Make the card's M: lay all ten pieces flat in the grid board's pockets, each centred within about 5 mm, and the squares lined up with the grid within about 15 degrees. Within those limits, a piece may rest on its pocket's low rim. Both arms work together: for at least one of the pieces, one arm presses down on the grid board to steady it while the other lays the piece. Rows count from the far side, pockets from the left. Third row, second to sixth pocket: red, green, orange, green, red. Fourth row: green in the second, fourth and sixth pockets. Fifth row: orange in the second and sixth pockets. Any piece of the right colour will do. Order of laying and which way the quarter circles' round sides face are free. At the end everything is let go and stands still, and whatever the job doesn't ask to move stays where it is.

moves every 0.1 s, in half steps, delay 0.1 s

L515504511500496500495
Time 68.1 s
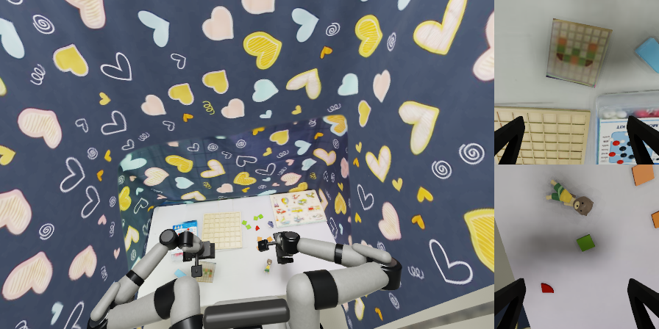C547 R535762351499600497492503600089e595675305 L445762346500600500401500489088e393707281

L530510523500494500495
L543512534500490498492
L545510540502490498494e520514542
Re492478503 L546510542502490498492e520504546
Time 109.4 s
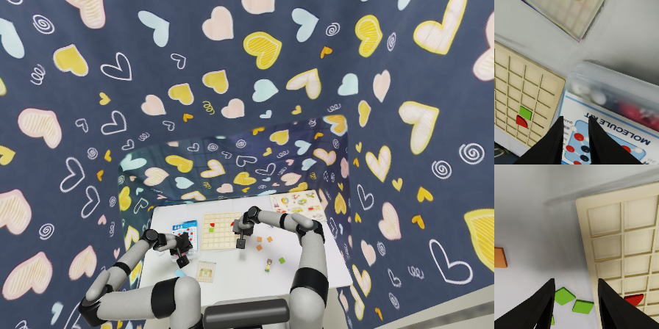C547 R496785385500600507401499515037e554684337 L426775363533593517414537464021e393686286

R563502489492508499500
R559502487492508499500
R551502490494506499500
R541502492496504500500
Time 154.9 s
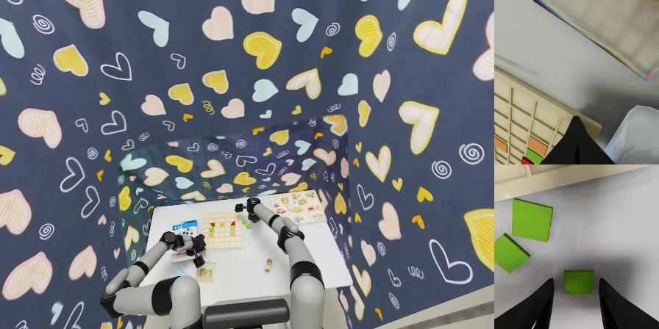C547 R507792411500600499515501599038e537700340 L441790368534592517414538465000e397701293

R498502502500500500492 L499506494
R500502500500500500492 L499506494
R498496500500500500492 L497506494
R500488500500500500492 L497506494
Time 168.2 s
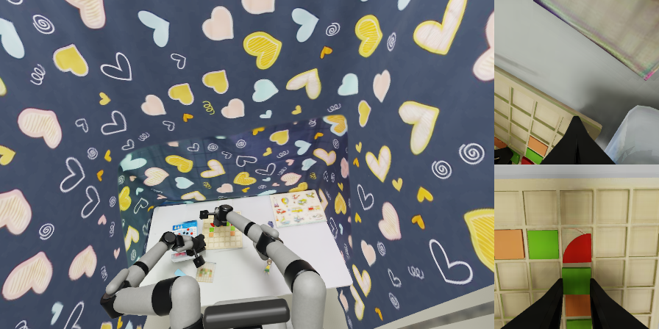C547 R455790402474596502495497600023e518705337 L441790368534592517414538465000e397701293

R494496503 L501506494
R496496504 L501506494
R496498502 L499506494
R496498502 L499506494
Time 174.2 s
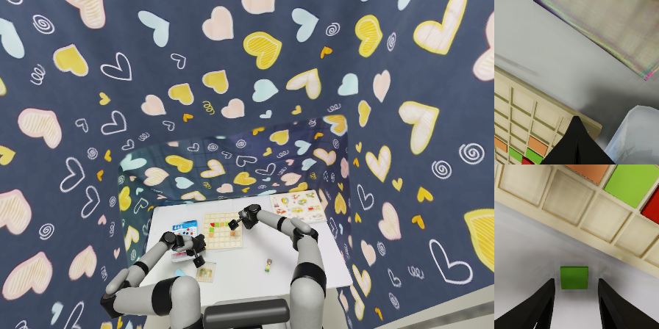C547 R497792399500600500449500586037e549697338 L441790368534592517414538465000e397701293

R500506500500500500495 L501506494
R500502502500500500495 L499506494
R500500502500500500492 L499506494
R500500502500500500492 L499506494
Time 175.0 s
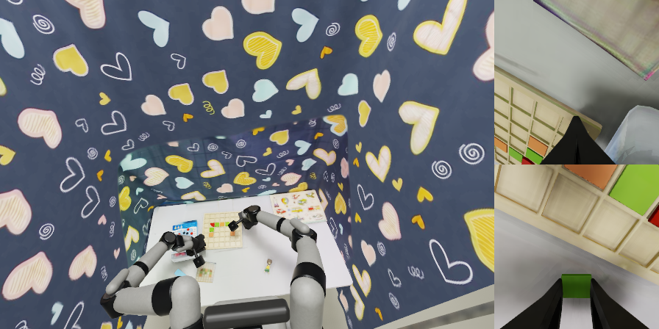C547 R497791399500600500448500585023e548697339 L441790368534592517414538465000e397701293

R488468503502508500495 L499506494
R474474502502516500495 L501506494
R454482494502520504506 L501506494
R433482488501518506500 L501506494
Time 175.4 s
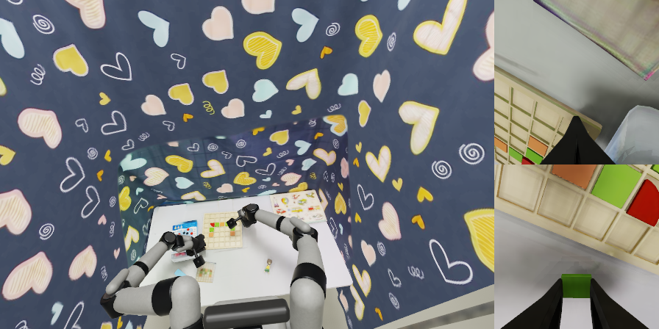C547 R494787399501600502456499590023e547696339 L441790368534592517414538465000e397701293

R429486490501518506500 L499506494
R432490492501520506500 L499506494
R435494490502520504500 L501506494
R441498491502522504500 L500506496
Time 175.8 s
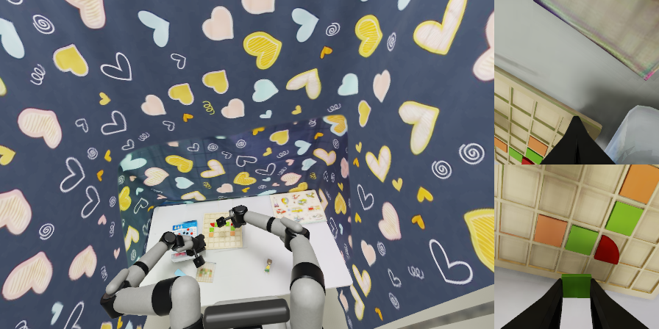C547 R480785398498600504470495595023e539698339 L441790368534592517414538465000e397701293

R439498491503522506500 L501506494
R439498491503520506500 L499506494
R443502491502518504500 L499506494
R450504494500516504500 L499506494
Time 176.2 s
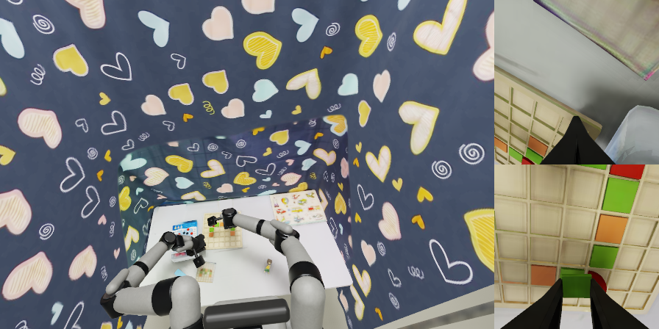C547 R470785397496600507482493598023e531701339 L441790368534592517414538465000e397701293

R460502495502514502500 L499506494
R470504497502512502500 L499506494
R476506498502510502500 L499506494
R484508499500508500500 L501506494
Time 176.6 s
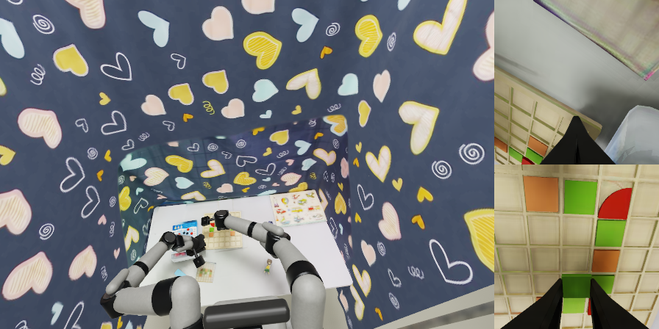C547 R463786396495600508490491599023e524703338 L441790368534592517414538465000e397701293

R488506499500506500500 L500506496
R488502499500506502500 L501506494
R494504499 L499506494
R500510500 L499506494
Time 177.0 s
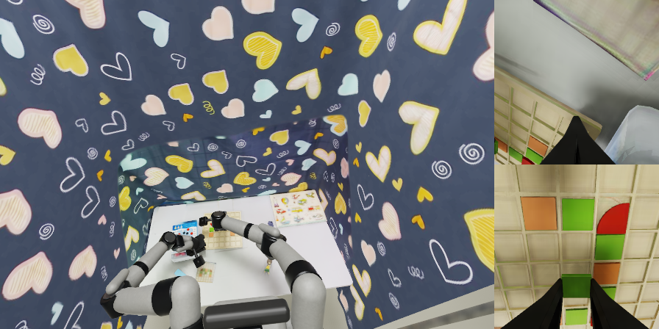C547 R461787395494599508493491599023e521704337 L441790368534592517414538465000e397701293

R504512502 L499506494
R502510502 L499506494
L499506494
L501506494
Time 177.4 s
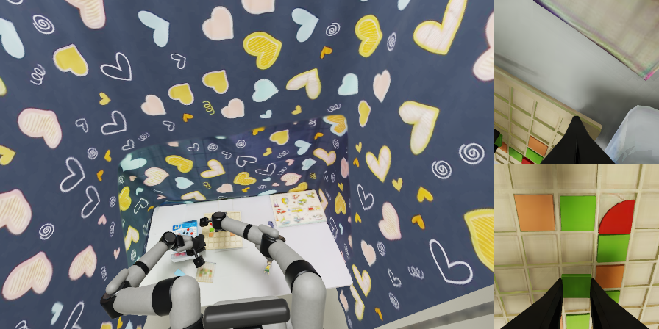C547 R461789395495600508494492599023e520705337 L441790368534592517414538465000e397701293

L500506496
L501506494
L497506494
L497506494
L499506494
L499506494
L500506496
L501506494
L499506494
L499506494
L499506494
R500500500500500500514 L499506494
R500500500500500500509 L499506494
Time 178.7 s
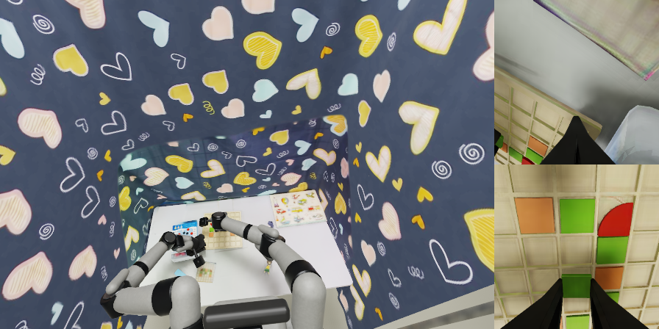C547 R461789396495600508494491599026e520705337 L441790368534592517414538465000e397701293

R500500500500500500505 L501506494
L501506494
L499506494
L499506494
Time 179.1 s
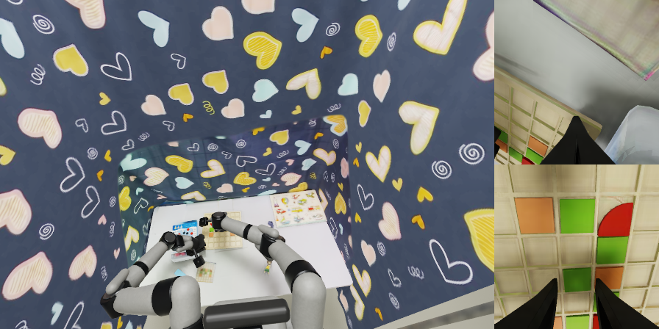C547 R460788396494599509494491599032e521704337 L441790368534592517414538465000e397701293

R500488500 L501506494
R500478500 L501506494
R504464500500500500505 L500498498
R512458499500500498505 L502490502
R524454498498502498510 L500472502498500502516
R530452497498502498507 L498456500500502502516
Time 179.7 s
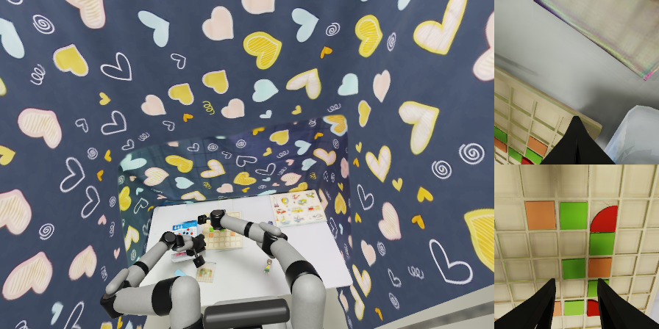C547 R460780395494599509493491599039e524701338 L441790368534593516414537464004e397699293

R538450497500502498510 L488442499502502500529
R543452494498502498507 L480434500502500500519
R534474497 L480446498502500500527
R522494500 L488462499502502500518
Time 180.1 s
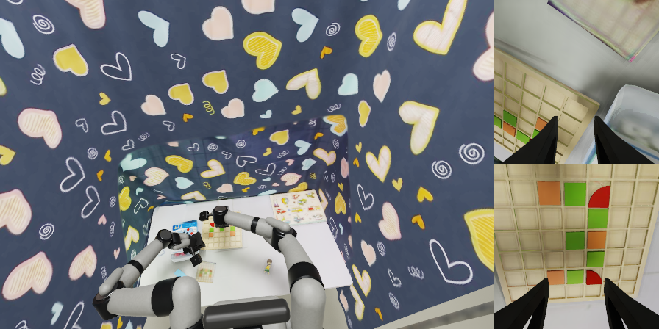C547 R466771395494599510493490599048e531697340 L437781367533593517414537464039e395694291

R508504495 L494474497500504500510
R507506493 L498476498
R507506493 L500476502
R507506493 L500476500
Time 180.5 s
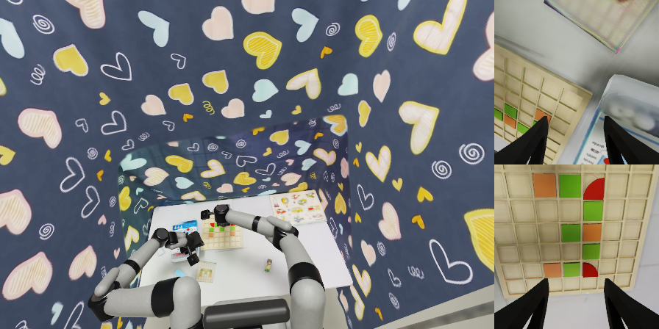C547 R466771395494599510494490599048e532696340 L436778366532593516414536464048e394691290

R506504497 L502476500
R504502498 L500478500
L500480502
L502482502
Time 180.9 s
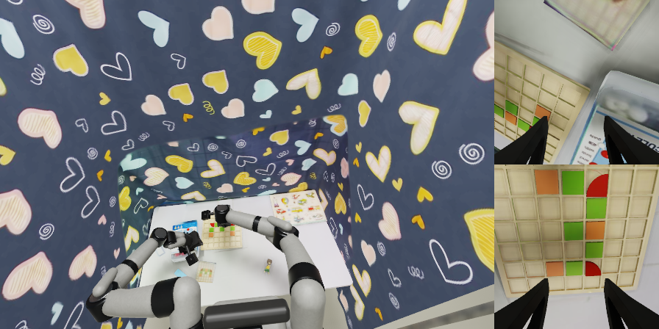C547 R467771395495599509494491599048e532696340 L435777366532593516414536464048e394690289

L506484503
L506486503
L506486503
L506486503
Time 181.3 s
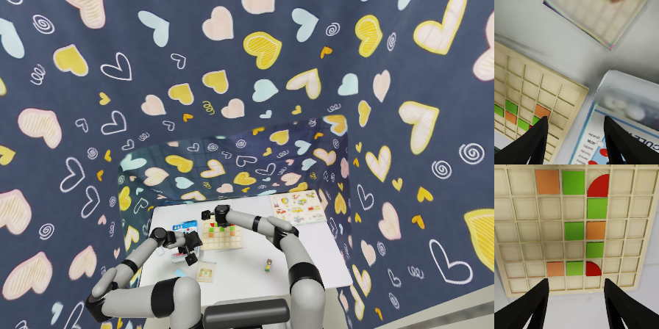C547 R467771395495599509494491599048e532696340 L435776366532593516414536465048e394689289

L504490502
L504494502
hold
hold
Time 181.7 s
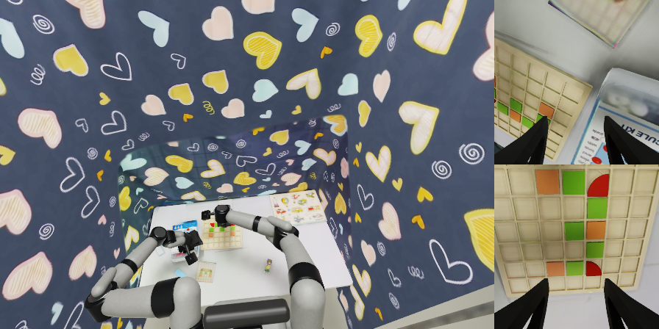C547 R467771395495599509494491599048e532696340 L435775366533593516414536465048e394689289

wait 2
R485512509508500505495
R471524515513500509495
R460536519517500512492
R450534522519498514492
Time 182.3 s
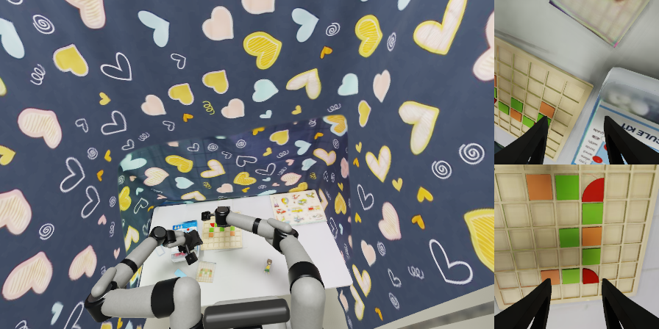C547 R463777398490598517495482598039e530702339 L435775366533593516414536465048e394688289

R452532522517498514492
R460530517515500511492
R469522513511500509492
R473518510509498509492
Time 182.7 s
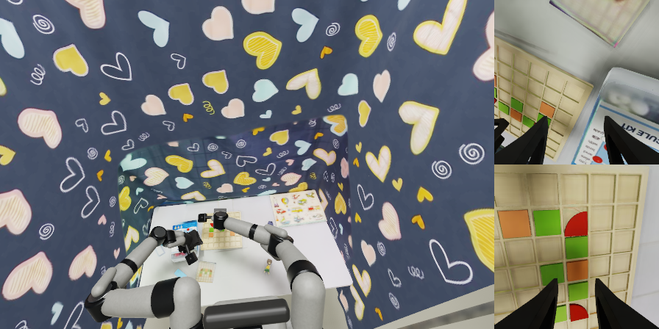C547 R457783400484596525497475597028e528707337 L435775366533593516414536465048e394688289

R477512512509500507492
R483512509508500505492
R483510507508500505492
R485506509508498505492
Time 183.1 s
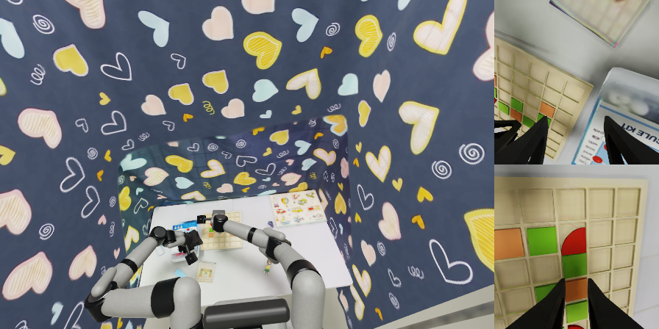C547 R454786401480594529498470595014e526711336 L435775366533593516414536465048e394688289

R489502507504498502493
R493500505502500500495
R492502505504500502495
R492504503502500502495
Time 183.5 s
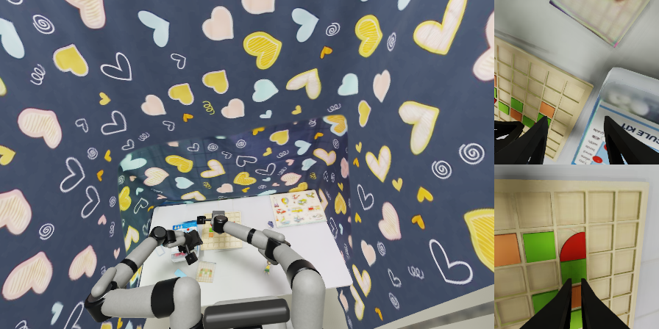C547 R454787402480593530498469595003e525712336 L435775366533593516414536465048e394688289

R494506503
R493500505
R490496503
R492494503
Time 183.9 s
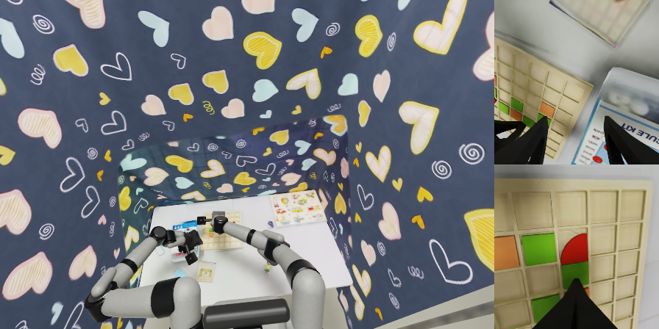C547 R454788402480593530498469595000e525712335 L435775366533593516414536465048e394688289

R494496503
R494496503
R493496505
R494496503
R496496502
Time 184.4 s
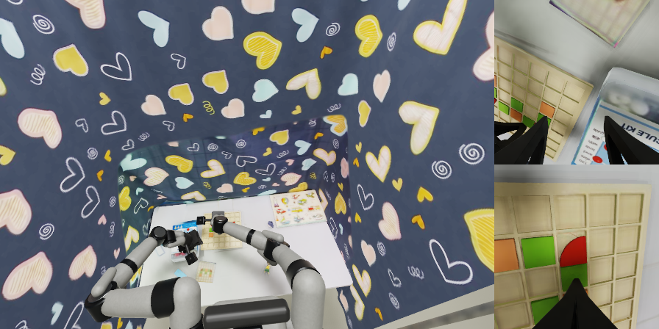C547 R453788402480593530498469595000e524712335 L435775366533593516414536465048e394688289

hold
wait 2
R498504500
R498506500
R498510498
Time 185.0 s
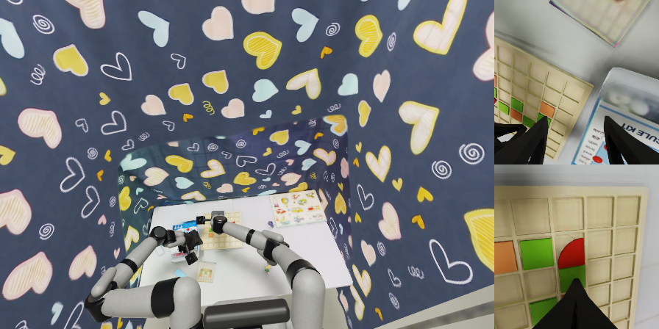C547 R453788402479593531498468595000e524712335 L435775366533593516414536465048e394688289

R500512500
R498508500
R494504499
R490500499
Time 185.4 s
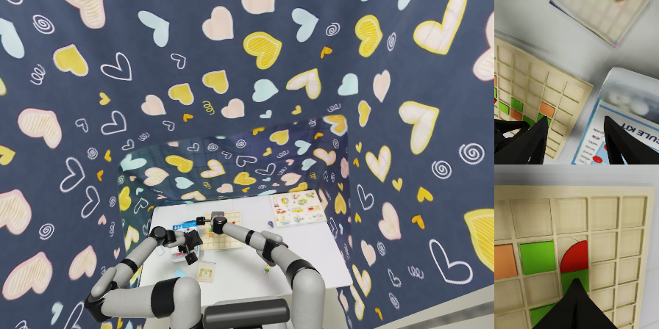C547 R453790402480593531498468595000e523712335 L435775366533593516414536465048e394688289

R488500499
R490502497
R490502497
R496502500
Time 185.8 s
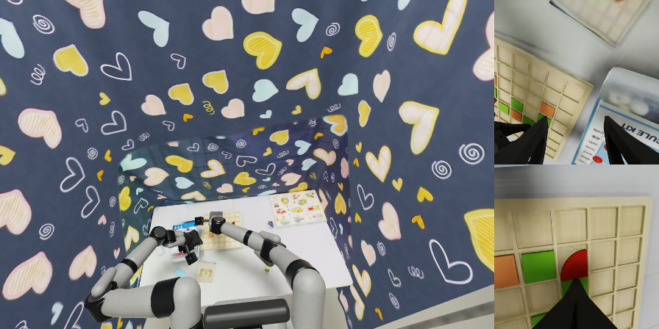C547 R451789402479593531498468595000e521712335 L435775366533593516414536465048e394688289

hold
R504490500
R506480501
R508466501500500500516
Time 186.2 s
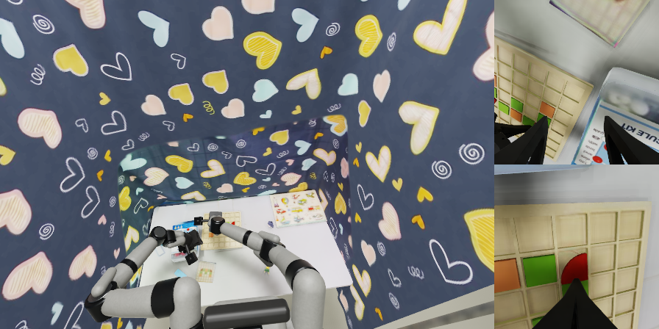C547 R450787402478593531498468595000e522712335 L435775366533593516414536465048e394688289

R512460499500500498516
R522456498500500498528
R528452496498500498519
R540454498498502498527
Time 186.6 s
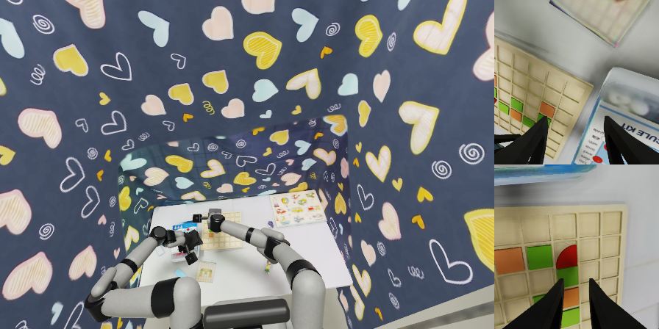C547 R451778401478592531497467594030e527709337 L435775366533593516414536465048e394688289

R544454498500502498518
R532476499498502498510
R520496500
R510506499
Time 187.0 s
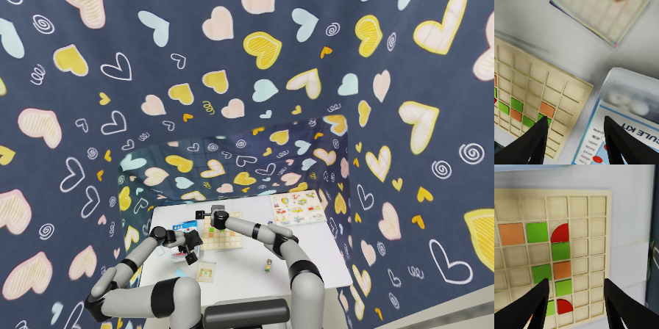C547 R455771401478592532497466594047e533706338 L435775366533593516414536465048e394688289

R508506497
R508506497
R508506497
R508506499
R506504501
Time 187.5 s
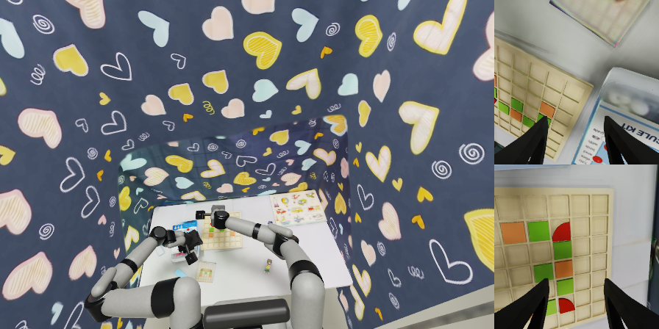C547 R456772401478592531498467595047e533706338 L435775366533593516414536465048e394688289

hold
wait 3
R517500489
R534498477
R547498472
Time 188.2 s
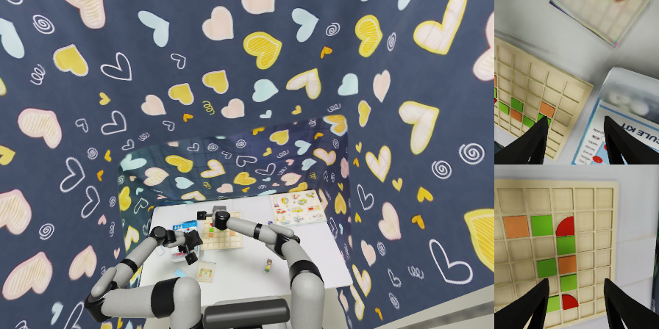C547 R461772398479593530498469595047e538706338 L435775366533593516414536465048e394688289

R550496474
R553496470
R553498468
R553498468
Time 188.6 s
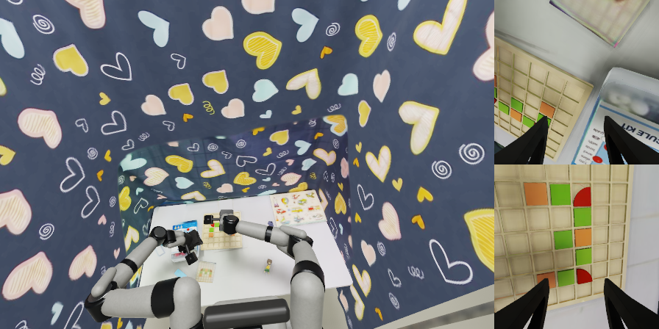C547 R471771392479593531498468595047e550707336 L435775366533593516414536465048e394688289

R551498468
R551496468 L509504515496484502495
R551496468 L517508532492470503495
R551498470 L524512544490464505492
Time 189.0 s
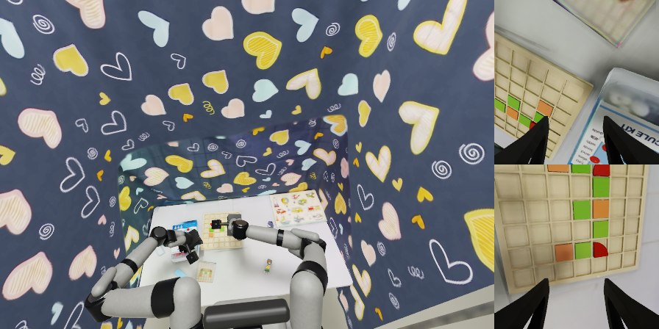C547 R479770386479593531498468595047e560706333 L436775369530594516417534455044e395689291

R551500468 L528510545490462505492
R551504466 L524512544489462507492
R551504466 L526512542489462507492
R545510472 L530512545490462505492
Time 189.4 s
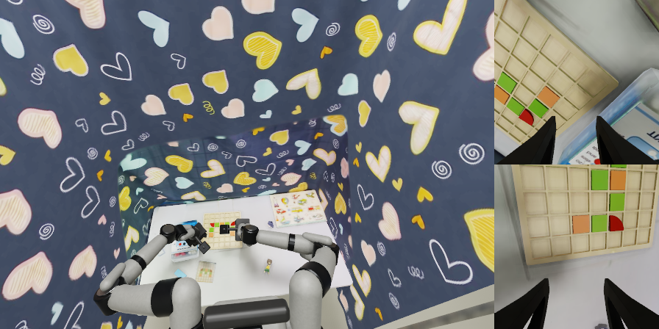C547 R489770379479593531498468595047e569705329 L441777378521596516432526432032e397694295

R538512475 L528514543490462505492
R519508486 L526514542490462505492
R503502494 L529514541488464505492
R492496499 L531514541488464505492
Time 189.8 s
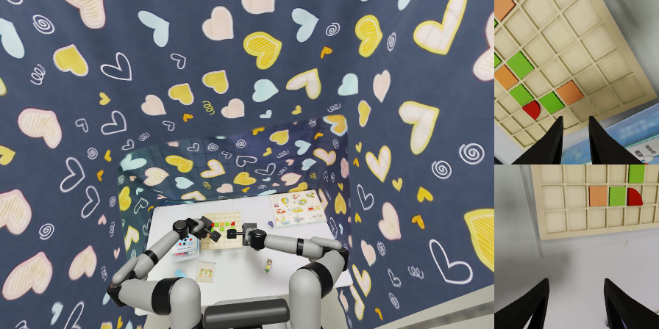C547 R495773376481593530499469595047e575705326 L446780386513598513452517414019e403700302

R490494501 L530514543490462505492
R490494501 L530512545490462505493
R490494501 L528512545489462507495
R492496499 L528512545489462507495e560538545
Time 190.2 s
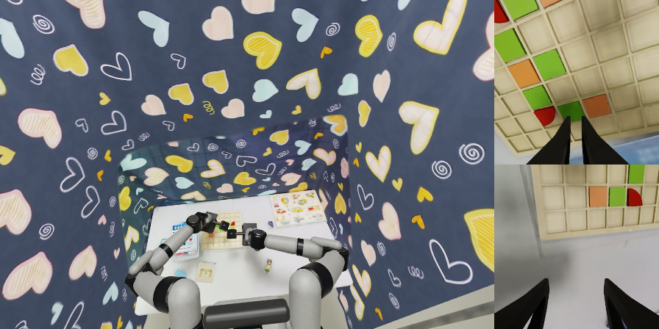C547 R495772376480593531499468595047e575705326 L450784393505600506477507403006e411706311

R494498499 L528510543492466505495e559534541
L524508528496478502500
L517516516494482501500
L509514517494480503500
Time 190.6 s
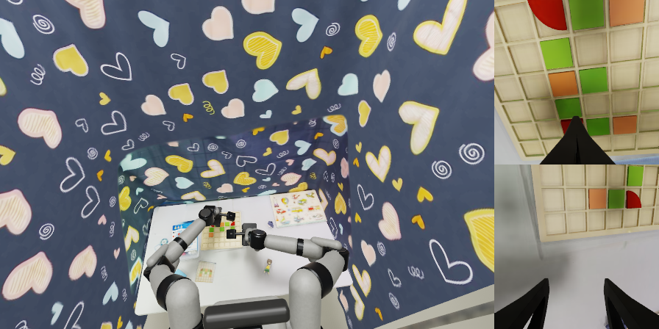C547 R495772376480593531498468595047e575705326 L455785400502600503493503400000e421711318

L503514516494480503500
L513504517498486502500
L509498515500492500500
L497502508
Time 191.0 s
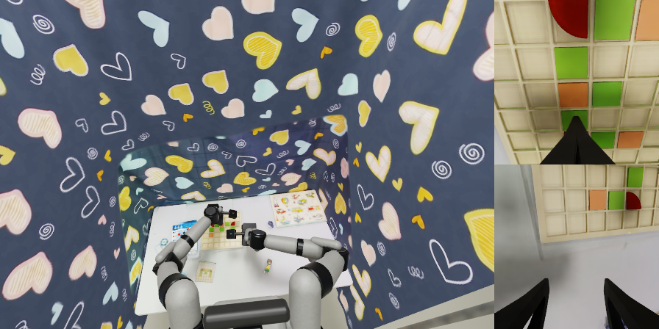C547 R494772376480593531498468595047e575705326 L457787402501600500503500400000e426712321

L488506503
L486508501
L488508501
L486508501
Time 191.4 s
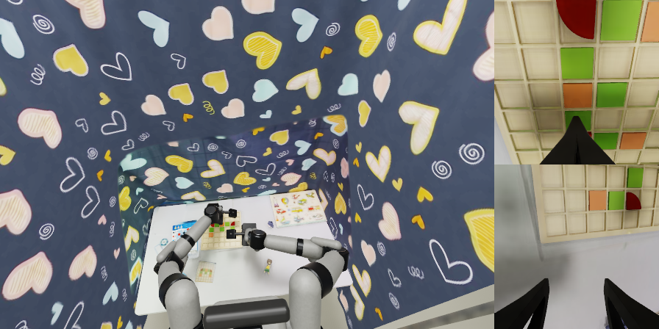C547 R494772376480593531498468595047e575705326 L456788403501600500504500400000e427712321

L488510501
L492508499e500494502
L492508499e500494502
L496504498
